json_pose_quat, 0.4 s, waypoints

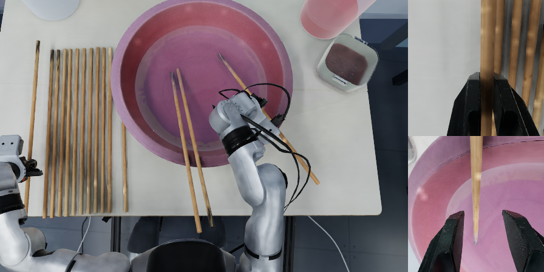R 377 -174 167, 28 -42 -86, -57 65 -50, 35. L 250 417 51, 31 1 -95, 6 -100 1, 9. Camera 155 4 859, 21 -7 -97, -1 -100 7
{"right": {"position": [0.377, -0.174, 0.167], "rotation": [0.064, -0.332, 0.907, -0.253], "gripper": 0.035}, "left": {"position": [0.250, 0.417, 0.051], "rotation": [0.002, -0.987, -0.030, -0.156], "gripper": 0.009}}

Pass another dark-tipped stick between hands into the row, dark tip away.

{"right": {"position": [0.376, -0.180, 0.167], "rotation": [0.059, -0.327, 0.907, -0.260], "gripper": 0.036}, "left": {"position": [0.248, 0.418, 0.050], "rotation": [0.005, -0.988, -0.033, -0.152], "gripper": 0.000}}
